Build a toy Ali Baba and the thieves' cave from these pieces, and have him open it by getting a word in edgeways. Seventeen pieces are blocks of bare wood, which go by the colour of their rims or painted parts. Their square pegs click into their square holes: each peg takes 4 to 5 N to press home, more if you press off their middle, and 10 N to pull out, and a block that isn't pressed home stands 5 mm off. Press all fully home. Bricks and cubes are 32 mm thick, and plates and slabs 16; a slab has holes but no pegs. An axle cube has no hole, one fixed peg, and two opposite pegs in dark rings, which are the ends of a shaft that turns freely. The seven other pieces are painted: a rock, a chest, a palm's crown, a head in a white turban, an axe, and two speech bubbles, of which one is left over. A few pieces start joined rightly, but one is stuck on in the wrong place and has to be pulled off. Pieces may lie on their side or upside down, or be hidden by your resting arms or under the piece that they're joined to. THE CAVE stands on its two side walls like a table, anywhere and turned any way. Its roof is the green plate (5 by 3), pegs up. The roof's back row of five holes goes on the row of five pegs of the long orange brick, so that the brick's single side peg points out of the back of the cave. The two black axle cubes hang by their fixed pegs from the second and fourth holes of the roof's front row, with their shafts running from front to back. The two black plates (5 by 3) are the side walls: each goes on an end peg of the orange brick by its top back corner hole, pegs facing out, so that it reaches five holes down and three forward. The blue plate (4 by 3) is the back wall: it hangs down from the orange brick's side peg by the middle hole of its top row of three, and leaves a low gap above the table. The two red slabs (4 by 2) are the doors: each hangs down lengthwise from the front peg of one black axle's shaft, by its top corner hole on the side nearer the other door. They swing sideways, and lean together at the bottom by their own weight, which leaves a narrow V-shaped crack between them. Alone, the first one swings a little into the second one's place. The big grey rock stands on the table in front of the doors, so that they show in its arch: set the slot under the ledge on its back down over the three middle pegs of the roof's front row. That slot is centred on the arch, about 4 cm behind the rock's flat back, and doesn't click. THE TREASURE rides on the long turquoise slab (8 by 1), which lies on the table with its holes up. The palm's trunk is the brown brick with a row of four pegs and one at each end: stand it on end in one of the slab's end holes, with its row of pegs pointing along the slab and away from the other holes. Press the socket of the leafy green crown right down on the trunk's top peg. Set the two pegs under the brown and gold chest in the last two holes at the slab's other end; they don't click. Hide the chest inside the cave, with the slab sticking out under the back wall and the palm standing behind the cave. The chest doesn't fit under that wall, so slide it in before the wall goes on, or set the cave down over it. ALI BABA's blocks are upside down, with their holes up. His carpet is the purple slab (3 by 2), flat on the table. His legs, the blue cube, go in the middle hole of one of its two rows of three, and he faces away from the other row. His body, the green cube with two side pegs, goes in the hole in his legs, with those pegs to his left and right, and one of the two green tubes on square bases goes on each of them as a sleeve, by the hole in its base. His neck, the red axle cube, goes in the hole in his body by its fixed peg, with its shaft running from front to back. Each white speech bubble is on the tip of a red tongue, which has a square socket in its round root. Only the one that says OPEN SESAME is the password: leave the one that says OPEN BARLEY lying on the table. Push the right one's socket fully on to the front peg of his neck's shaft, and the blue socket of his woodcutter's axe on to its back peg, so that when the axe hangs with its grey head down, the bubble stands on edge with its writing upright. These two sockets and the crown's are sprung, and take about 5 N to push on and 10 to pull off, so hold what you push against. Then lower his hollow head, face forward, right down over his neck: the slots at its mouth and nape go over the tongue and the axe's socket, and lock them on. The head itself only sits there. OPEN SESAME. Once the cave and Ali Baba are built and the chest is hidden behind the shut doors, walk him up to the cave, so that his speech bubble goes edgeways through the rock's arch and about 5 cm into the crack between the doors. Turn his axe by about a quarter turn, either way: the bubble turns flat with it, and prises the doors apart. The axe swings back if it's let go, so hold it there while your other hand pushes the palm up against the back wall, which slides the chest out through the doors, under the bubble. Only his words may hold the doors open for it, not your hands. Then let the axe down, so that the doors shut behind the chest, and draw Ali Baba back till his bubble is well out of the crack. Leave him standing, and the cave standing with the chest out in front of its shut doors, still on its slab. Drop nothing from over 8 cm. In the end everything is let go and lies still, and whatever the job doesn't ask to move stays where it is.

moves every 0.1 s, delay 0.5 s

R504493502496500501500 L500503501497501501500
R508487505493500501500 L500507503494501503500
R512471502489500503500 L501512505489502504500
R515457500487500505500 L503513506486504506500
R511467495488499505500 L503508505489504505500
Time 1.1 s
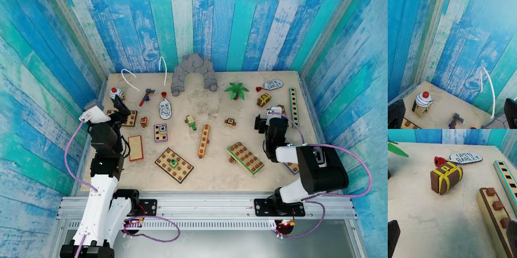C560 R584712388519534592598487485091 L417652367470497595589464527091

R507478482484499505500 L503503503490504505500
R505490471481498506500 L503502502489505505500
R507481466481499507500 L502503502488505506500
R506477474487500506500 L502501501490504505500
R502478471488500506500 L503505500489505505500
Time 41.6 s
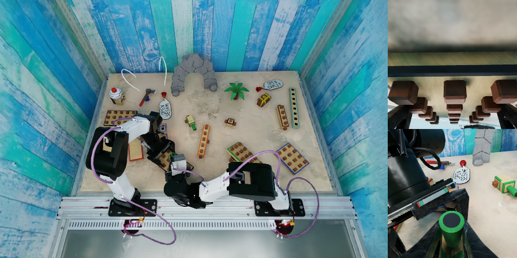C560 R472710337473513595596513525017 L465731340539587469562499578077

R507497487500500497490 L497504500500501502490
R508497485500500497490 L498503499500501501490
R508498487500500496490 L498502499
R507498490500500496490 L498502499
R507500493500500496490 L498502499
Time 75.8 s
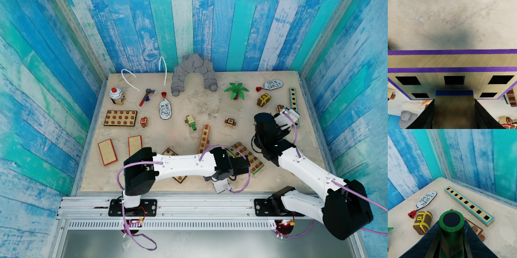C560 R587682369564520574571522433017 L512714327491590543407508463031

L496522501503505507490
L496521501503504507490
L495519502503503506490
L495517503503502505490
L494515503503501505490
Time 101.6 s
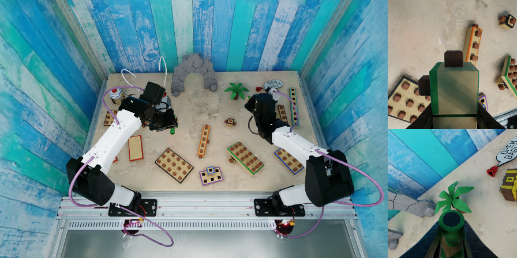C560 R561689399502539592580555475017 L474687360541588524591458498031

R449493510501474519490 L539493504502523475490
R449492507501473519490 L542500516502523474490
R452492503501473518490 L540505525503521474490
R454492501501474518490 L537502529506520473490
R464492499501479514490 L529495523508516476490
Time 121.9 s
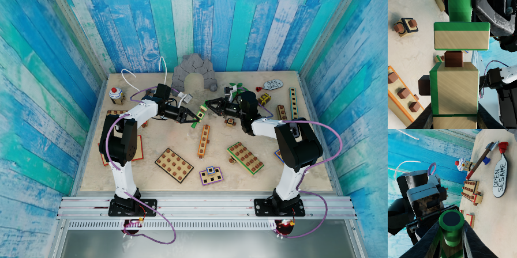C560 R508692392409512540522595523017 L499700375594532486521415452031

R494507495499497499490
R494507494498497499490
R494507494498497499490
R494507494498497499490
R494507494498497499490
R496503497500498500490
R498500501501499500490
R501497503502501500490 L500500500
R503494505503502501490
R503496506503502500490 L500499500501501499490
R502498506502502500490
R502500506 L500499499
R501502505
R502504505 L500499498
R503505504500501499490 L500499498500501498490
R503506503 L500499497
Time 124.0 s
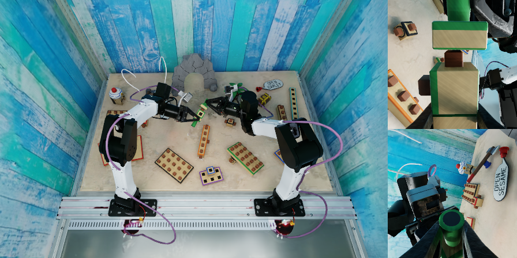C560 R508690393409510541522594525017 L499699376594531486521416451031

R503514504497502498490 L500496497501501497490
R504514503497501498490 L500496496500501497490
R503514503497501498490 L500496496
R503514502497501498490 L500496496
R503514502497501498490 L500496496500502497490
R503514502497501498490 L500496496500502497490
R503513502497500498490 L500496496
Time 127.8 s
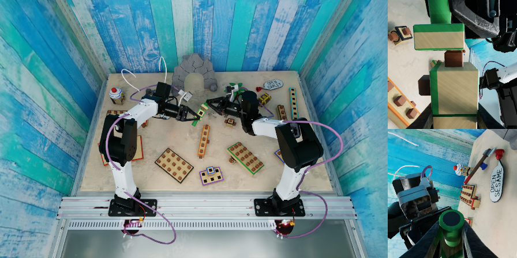C560 R509691393410512542524594524017 L500697376595528485517416448031

R506494508 L497504499498499502490
R506494508 L497504499498499502490
R506494508 L497505498498499502490
R506494508 L497504498498499502490
R506494508 L497504498498499502490
R504494507503502500490 L497504499498499502490
R503495506503502501490 L497504499498499502490
R503495506502502501490 L497505498498499502490
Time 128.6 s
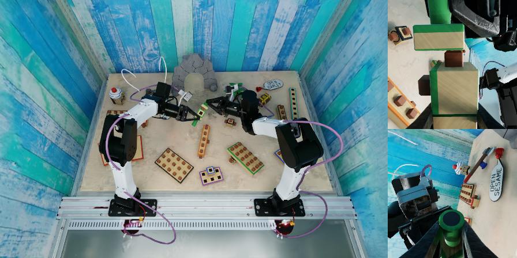C560 R509691393410513541524594524017 L500697376595528485517416448031

R503496505502502501490 L497505498498499502490
R503496505502502501490 L497505498498499502490
R503496506502502501490 L497505498498499502490
R503496506502503501490 L497505498498499502490
R502496506502503501490 L497505498498499502490
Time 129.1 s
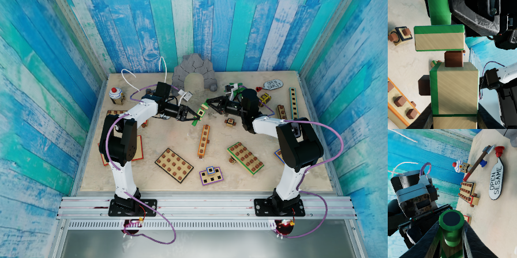C560 R509691393409513540525594525017 L500697376595528485517416448031

R502496506502503501490 L498505498498499502490
R503496506502503501490 L498505498498499502490
R503496506502503501490 L498505498498499502490
R503496506502503501490 L498505498498499502490
R503496506502503501490 L498505498498499502490
R503496506502503501490 L498505498498499502490
R502496506502503501490 L498505497498499502490
R502496505502503501490 L499505497498499502490
R502496505502503501490 L500505496
R502496505502502501490 L500504497
R502496505502503501490 L500503497
R502496505502503501490 L500502497
R502496505502503501490 L500502497
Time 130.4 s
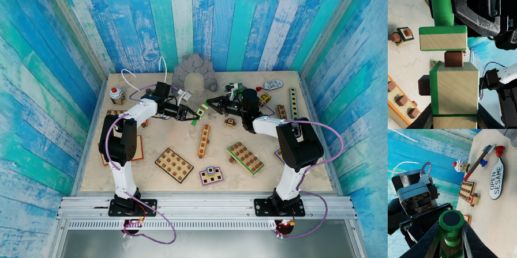C560 R509691393409513540525594525017 L499697377595528486517416448031

R501495505502501500490 L500502497
R500494505502500499490 L500502497
R499494504502499498490 L500502497
R498496503501498497490 L500502497
R498500500500497497490 L500502497
R498501499500497497490 L500502497
R498502498499497497490 L500502498
R498502497499498498490 L501500499
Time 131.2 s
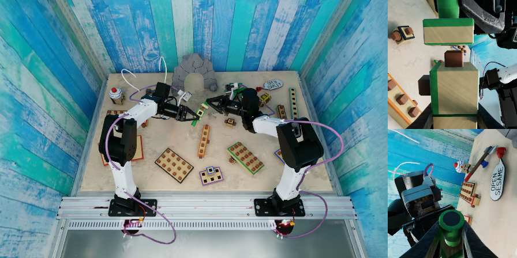C560 R509690394409513540524593526017 L499697376595529486518416449031

R499501498
R499500498
hold
R499500498
hold
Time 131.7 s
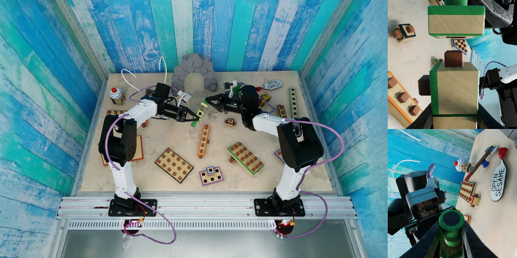C560 R508689394408514537526592528017 L499698376595529486519416449031

hold
hold
hold
hold
hold
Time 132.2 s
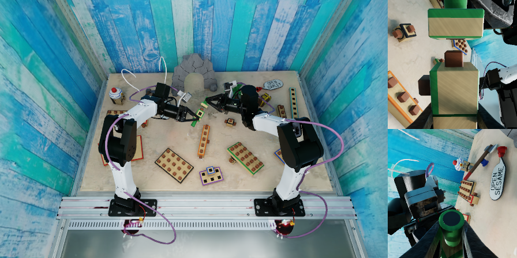C560 R508689394408515537526592528017 L499698376595530486519416450031

R500498500
R500497500
R500496500
R500496500
R500496500
R500496500
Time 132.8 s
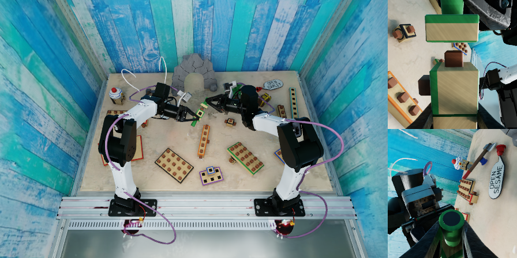C560 R508690394408516537527592527017 L499698376595530487519416450031

R500496500
R500496500
R500496500
R500496500
R500496500
R500497500
R500497500
R500497500
R500497500
R500498500
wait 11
R500499499
R499500499500499501490
R499500498
R498502498
R498502498
R499502499
R500503499
R500503499
R500503499
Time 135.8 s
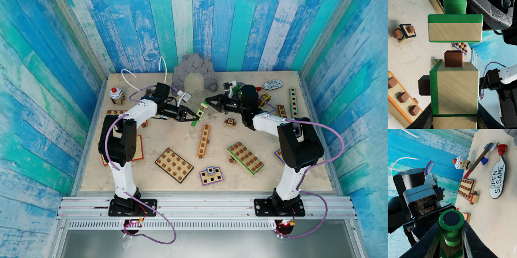C560 R508689394408516536526592528017 L499698376595530487519416450031

R500503499
R500503499
R500504499
R500504499
R500505499
R500505499
R500505499
R500505499
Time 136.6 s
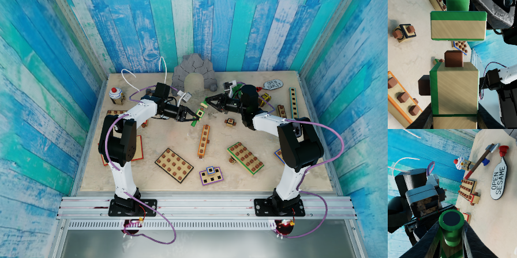C560 R508689394408515536526592529017 L499698376595530487519416450031

R500506499
R500506499
R500506499
R500506499
R500506499
R500506499
R500506499
R500505499
R500504500
R500503500
R500503500
R500503500
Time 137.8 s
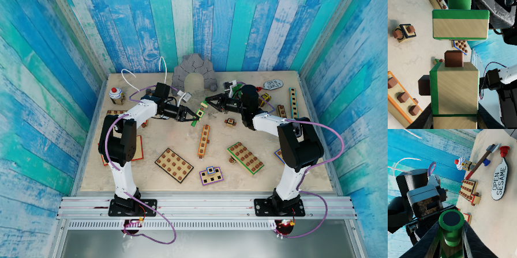C560 R508689394408514536526592529017 L499698376595530487519416450031

R500503500
R500503500
R500503500
R500502500
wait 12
R499502500
R498503499499500500490
R498503499
R498503499
R498503500
R498503500
R498502500
R498501500
hold
hold
hold
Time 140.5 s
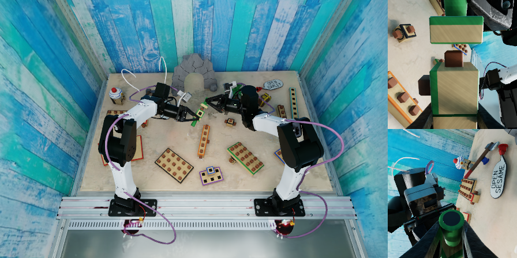C560 R508690394408515536526593527017 L499698376595530487519416450031

hold
hold
hold
hold
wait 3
R500500500
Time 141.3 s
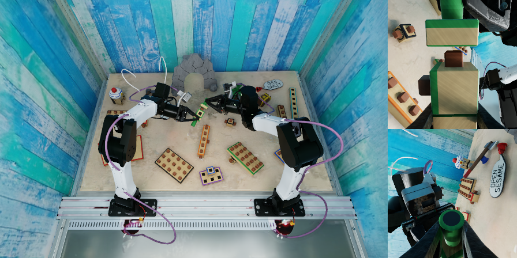C560 R508690394408515536526593527017 L499698376595530487519416450031

R499500499
R499501498
R499501498
R500502498
R500501498
R499503496498500500490
R497505493498499500490
R497505493
R496506492497498499490
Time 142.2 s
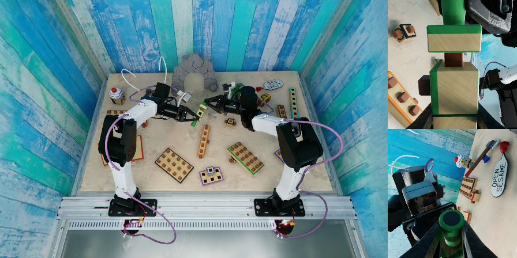C560 R507690393408515535525593528017 L499698376595530487519416450031

R495507490496496499490
R495507490496496499490
R493508488496495499490
R492510486495495499490
R492510486495495499490
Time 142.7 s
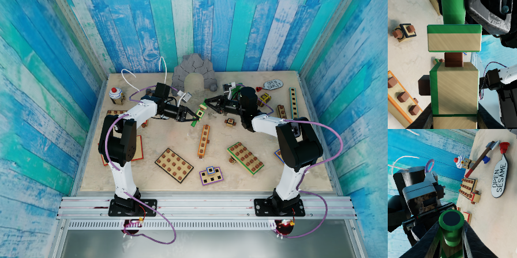C560 R507690393408514536525593528017 L499698376595530486519416450031

R492510486495495499490
R493509486495495499490
R493509486495495499490
R493508487496495499490
R493508487496495499490
R493508487496495499490
R493508487496495499490
R493508487496495499490
R493508487496495499490
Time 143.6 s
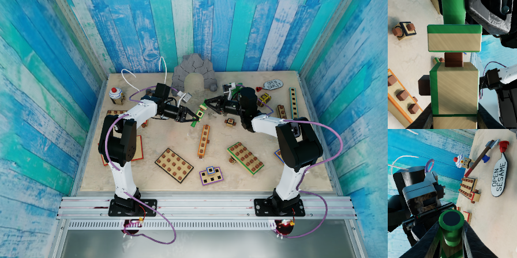C560 R507691393408514536525593527017 L499698376594530486520415451031

R494509487495495498490
R494509488495495498490 L500498501
R495510487494495498490 L500498501
R495511487494495498490 L500498501
R495512487494495498490 L501498501
R496513487494495498490 L501498501
R496513487494495498490 L501498502
R496512488494495498490 L501497502
R496511488494495498490 L501497503
R496510488494495498490 L501496503
R496510488494495498490 L501496503
R498507493496497499490 L501496502
R499507494496497499490 L501496502
R499507494496497499490 L501496502
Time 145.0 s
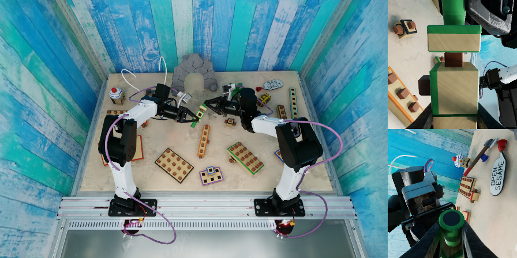C560 R507692392408515536525593526017 L499699375594530486520415452031

R499506494496497499490 L501496502
R499506494496497499490 L501496501
R499507494496497499490 L501496501
R499507494496497499490 L501496501
R499506494496497499490 L501496502
R499507494496497499490 L501496502
R499506494496497499490 L501496502
R499507494496497499490 L501496501
R499506494496497499490 L501496502
R499506494496497499490 L501496502
R499507494496497499490 L501496502
R499506494496497499490 L501496502
R499506494496497499490 L501496501
R499506494496497499490 L501496502
R499507494496497499490 L501497501
R499507494496497499490 L500497502
R499506494496497499490 L500497502
R497506493497497499490 L501495503503501498490
R495505493498497499490 L502493504504501498490
R493507489497496499490 L502491505506501498490
R491509485496495499490 L502490507507501497490
R490512482495493499490 L503488508508501497490
R488514478494492499490 L503486509509501496490
R487516475493490499490 L504484510511501496490
R485517472492489498490 L504483512512501495490
R485517472492489498490 L504483512512501495490
R484519469491488498490 L504482513513501495490
R483521467490487498490 L504480513514501495490
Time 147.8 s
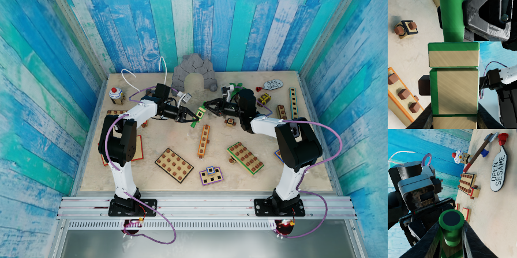C560 R506693390407516534525593525017 L499699376594531486521415451031

R482521465490486498490 L505479514514501494490
R481522463489484497490 L505478515515501494490
R480523460489483497490 L505477515516501494490
R479525457488482497490 L505476516517501494490
R479525457488482497490 L505476516517501494490
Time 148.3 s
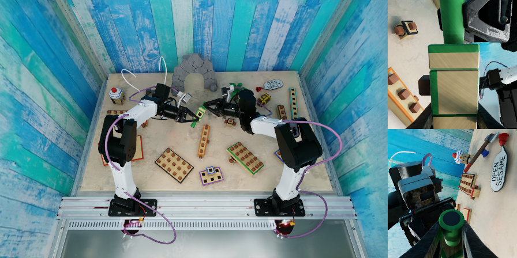C560 R506693390407515535525594525017 L499699376594531486521415451031

R479524458488482497490 L505476516517501494490
R479524458488482497490 L506476516517502494490
R479525458488482497490 L506476516517502494490
R479524458488482497490 L506476516517501494490
R479524458488482497490 L505476516517501494490
R479525458488482497490 L505476516517501494490
R479524458488482497490 L505476516517501494490
R479524458488482497490 L505476516517501494490
R479524458488482497490 L505476516517501494490
R479525458488482497490 L505476516517501494490
R479525458488482497490 L506476516517502494490
R479524458488482497490 L506476516517502494490
R484519466490486498490 L504481512513501495490
R487516473492489498490 L503485510511501496490
R489513479494491498490 L503488507509501497490
R491510483495492499490 L502490506507501497490
R491510483495493499490 L502490506507501497490
R493509486495494499490 L501492504506500498490
R494507489496495499490 L501494503505500498490
R495506491497496499490 L501495502504500499490
R496505493497497499490 L501496501503500499490
R497503496498498499490 L500498500502500499490
R498502498499499499490 L499499499501500500490
R499501499 L499500499
hold
R499501499
R499501499
R499501499
R499501499
R499501499
R499501499
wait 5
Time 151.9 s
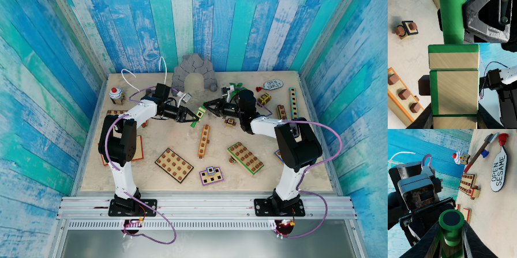C560 R506693390408515535525594525017 L499699376594531487521415451031

hold
R500500500500500501527
R500500500500500501527
R500500501500501501521
R503497505502502501500 L500502498497500500490
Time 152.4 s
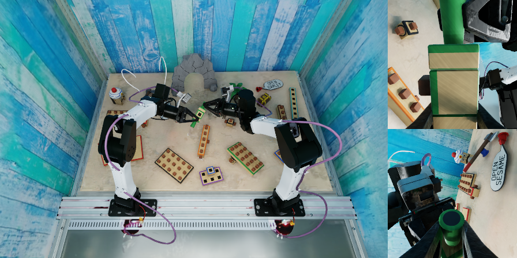C560 R505693390407516534525594525017 L498699376594531487521415451031

R503497505502502501500 L500502499497500500490
R504497505502502501500 L500502498497500500490
R503497505502502501500 L500502499497500500490
R503497505502502501500 L500502499497500500490
R503496505502502501500 L500502499497500500490
